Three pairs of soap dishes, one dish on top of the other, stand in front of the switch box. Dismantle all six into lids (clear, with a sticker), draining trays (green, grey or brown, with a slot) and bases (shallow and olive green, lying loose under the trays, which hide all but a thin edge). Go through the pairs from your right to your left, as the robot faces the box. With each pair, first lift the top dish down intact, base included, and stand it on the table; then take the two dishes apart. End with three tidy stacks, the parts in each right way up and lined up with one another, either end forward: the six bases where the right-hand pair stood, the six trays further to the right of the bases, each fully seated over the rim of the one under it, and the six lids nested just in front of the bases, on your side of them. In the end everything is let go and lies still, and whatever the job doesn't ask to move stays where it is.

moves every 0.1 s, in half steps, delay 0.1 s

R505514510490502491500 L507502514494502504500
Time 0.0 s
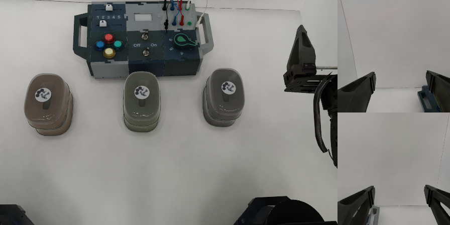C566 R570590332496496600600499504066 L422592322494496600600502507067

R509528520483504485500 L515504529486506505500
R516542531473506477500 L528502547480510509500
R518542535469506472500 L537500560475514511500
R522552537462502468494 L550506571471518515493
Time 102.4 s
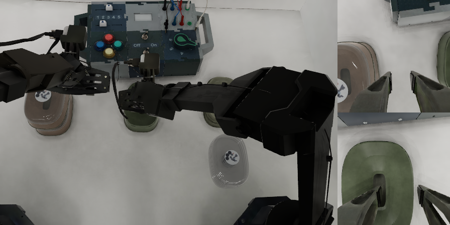C566 R504686339510594534599490498047 L461665339500595533600501497023

R500522500
R500518500500500500481
R498508502500500502481
R500502502500500502489
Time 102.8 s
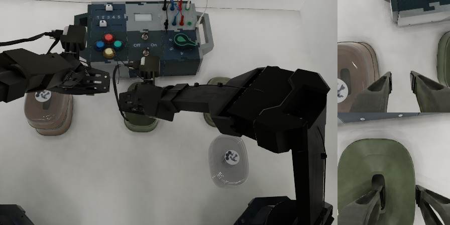C566 R504689339510594533599490498038 L461665339500595533600501497023

R500500502500500500491
R500472502500500500491
R498444506500500500491
R511402511502526502490
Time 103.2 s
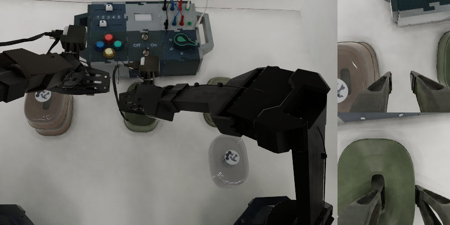C566 R505687338511594532599489499038 L461665339500595533600501497023

R525372515504552504490
R553382517504578504490
R577406516502592502490
R593434517502598502490 L522488503
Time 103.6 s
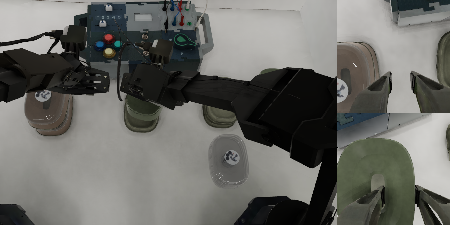C566 R513669339525594525587489453038 L461665339499595532600502497023

R597446519502600502490 L546476506
R595454517502600502490 L596486511
R595460515502600500490 L634506509
R595468515502600502490 L628548507
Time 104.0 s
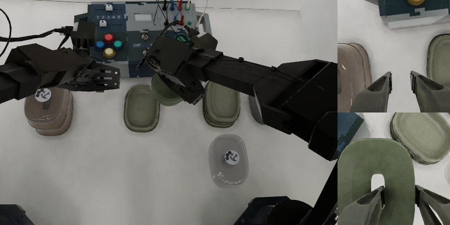C566 R528664341535593508550489414038 L472664341499595532600502499023

R595474515502600502490 L606578503
R597478513502600502490 L560586503
R598484509502600500490 L528580499
R596486507502600500490 L514546499
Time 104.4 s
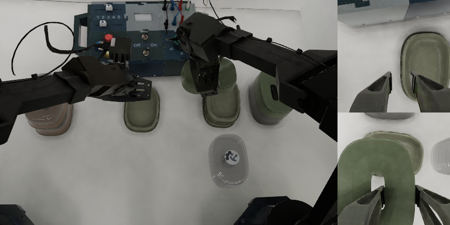C566 R544662342534593487490490401038 L484678341499595533600502498023

R596490505500598500490 L510520499
R594492507500598502490 L506506496
R594492509500600502490 L506504494
R592496507498600502490 L506504494
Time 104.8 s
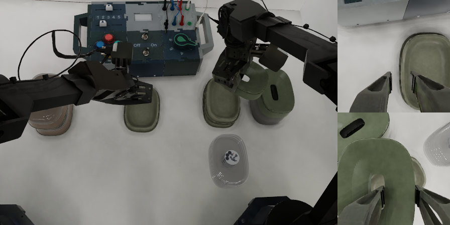C566 R562661344519594470429492430038 L485680341499594533600502498023

R592500507498600502490 L506504494
R588504507498598502490 L506504494
R586506508498594502490 L504500496
R564518505498570502490
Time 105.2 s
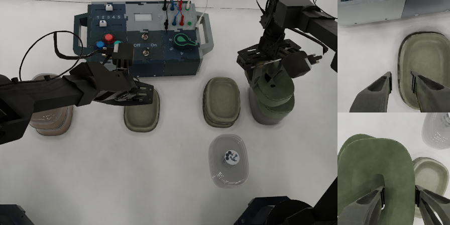C566 R575661345501594465403492476038 L485680341499594533600502497023

R542528502498546502490
R518520501500522502490
R506510498500510502490
R504504496
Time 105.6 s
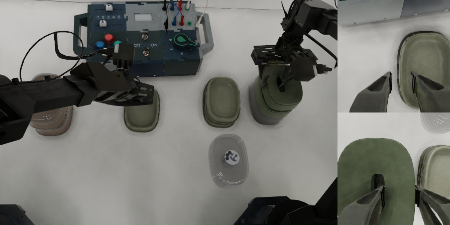C566 R580665346494594466401492494038 L485680341499594533600502497023

R504502494
R504502492
R504500494
R506500494
R504500494
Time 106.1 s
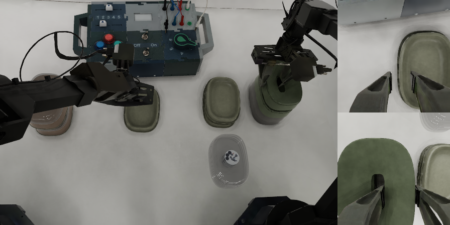C566 R580665346493594466400491495038 L485680341499594533600502497023

R502502496
hold
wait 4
R496508500 L502520498
R494518500 L508538498500502500500
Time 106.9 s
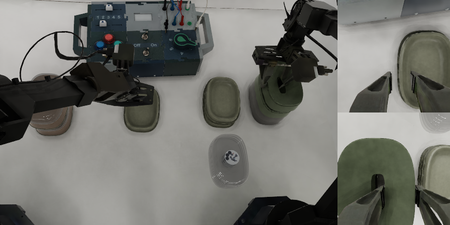C566 R580666346493593465400491496038 L486682340499594533600502498023

R496516502 L506548498
R498508502 L502548500
R498502502 L502532502
L500514502
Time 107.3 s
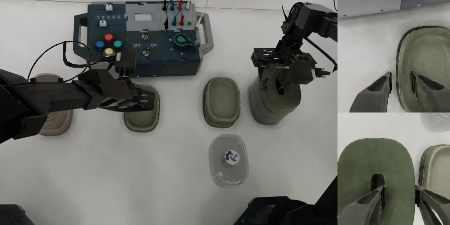C566 R580667345493593465400491497038 L486689340499595533600502497023

R496502502 L500504504
hold
hold
hold
R498506500 L500500502500500500477
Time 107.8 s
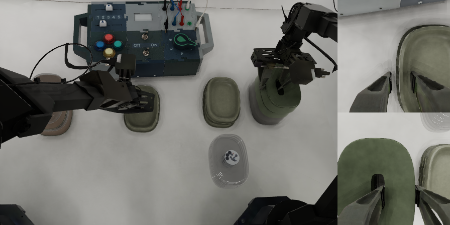C566 R580667346493593465400491497038 L486689340499594533600502497023

R498510500 L500500502500500500477
R498510500 L500500502500500500490
R498510500 L502500502500500500494
R498506500500498500514 L504472506500500500494
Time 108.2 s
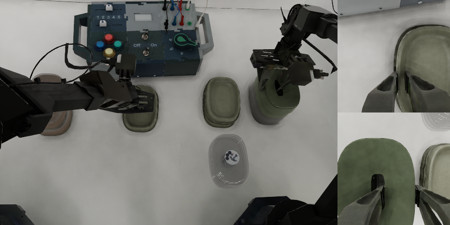C566 R580669346493593465400491497038 L486689340499594533600502497007

R498506500498498500510 L510442509500500500494
R498504500498500500506 L547410514
L583388520504500496494
R498498504 L627410515504504496494
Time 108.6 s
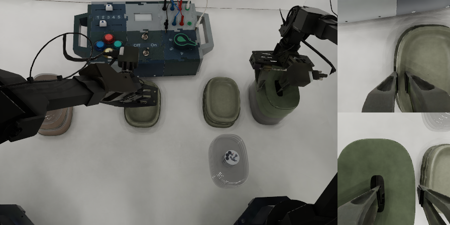C566 R580670345493593464400491497047 L491679342497595531600504498007

R498498504 L652436510504504496494
R498498504 L664462510
L668474511
L664480512
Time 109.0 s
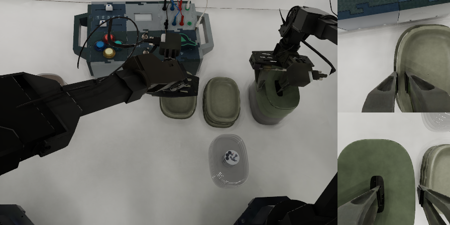C566 R580670345493593464400491497047 L518672344499594533600503496007

L658484512
L620502508
L582518502
L542510502
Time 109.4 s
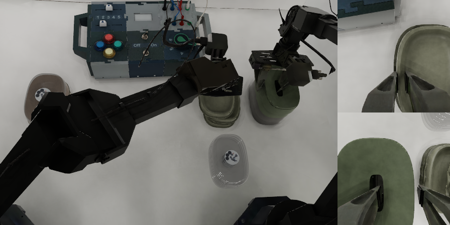C566 R580670345493593464400491497047 L540675345498595533600504495007

L522496503
L512484505
L510482503
L508482502
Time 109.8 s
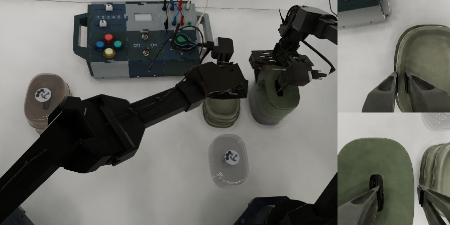C566 R580670345493593464400491497047 L542677346498595532600504496007

L508482500
L508484500
L506484502
L506486500
L504488500
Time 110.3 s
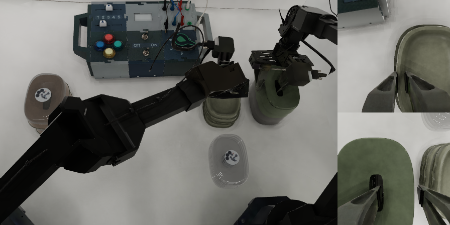C566 R580670345493593464400491497047 L542676346499594533600503496007

L502490502
L502490502
L502490500
L500494500
hold
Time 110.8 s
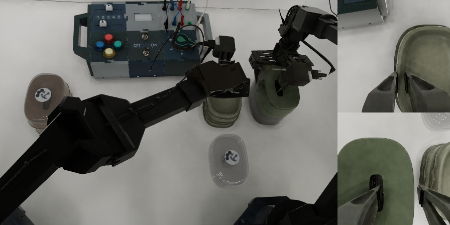C566 R580670345493593464400491497047 L543674346499594533600502496007

hold
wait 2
R504494500 L502514496
R504488502 L502528494498496500494
R504472508 L502528494
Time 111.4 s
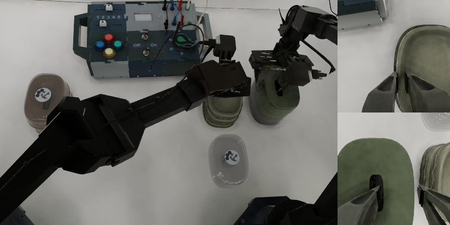C566 R580669345493593464400491497047 L543674346500594534600501497007

R503458510 L498526494
R504444508 L496526496
R504434506 L494526498
R502448500 L494528498
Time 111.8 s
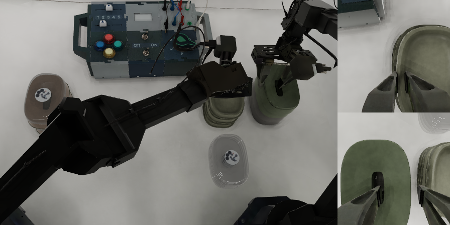C566 R580663346493592462400491496047 L544674346501594534600500497007

R500468496 L494528498
R502482498 L496522498
R502488496 L498510500
R502490496 L498506500500500502518
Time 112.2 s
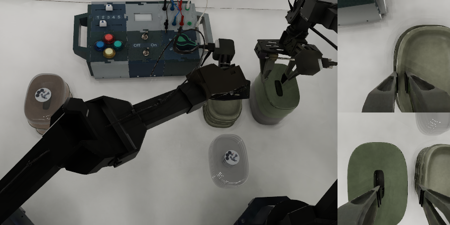C566 R580660346493593464400491496047 L543677345499594533600502497007

R500492494 L500504502500500500518
R500492494 L500502500500500500513
R500490496
R502494498
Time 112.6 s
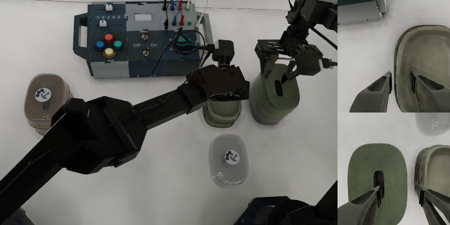C566 R580659346493593464400491496047 L543678345499594533600502497023

R502496498
hold
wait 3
R486488499504484500500 L496464502500504500500
R472474499508468500500 L494428502498506500500
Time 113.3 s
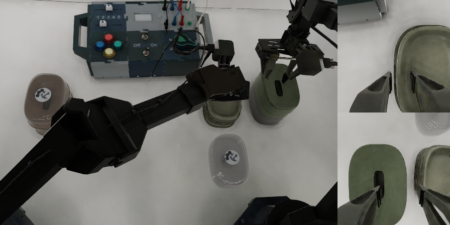C566 R580658346493593465401491495047 L543678345499595533600502497023

R444474497514440501500 L452406500488520501500
R420482494518420503500 L414398496480532499500
R408490495520410505500 L366420499474540503506
R406494493518408507500 L342442502472544505506
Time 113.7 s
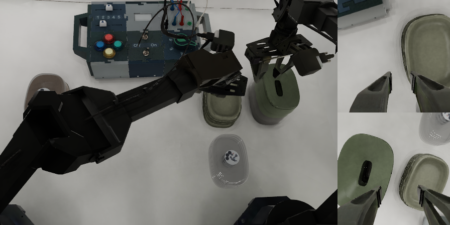C566 R569654345504596474412491453047 L532664343502598521597503476025

R408496493516408509500 L336464493474546507507
R408500491513408511500 L337472486476548507500
R408500493511408513500 L341482482482550505505
R406500493509406513500 L339486484488548505500
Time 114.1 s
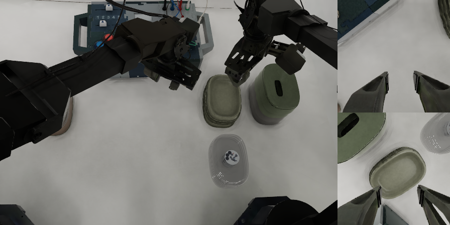C566 R553653343508599486453492412047 L504660342502600506583502445033

R404500495505406510500 L341490486494548502505
R400500497505406510500 L339492486500550498500
R400504495504406508500 L339494484505550490505
R402508497504408506500 L341496484509548484500
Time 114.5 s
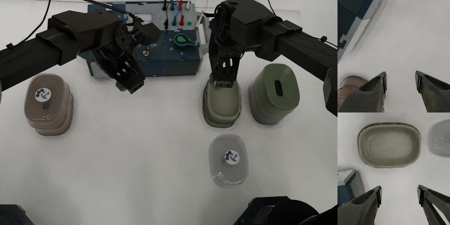C566 R537652342507600494510493401047 L476658340504600503559500419038

R402508497502406504500 L341500484511546477505
R400508497502406502500 L341502482512546471500
R400508499504406498500 L343506482510544462505
R400508499504406498500 L345510478508544456500
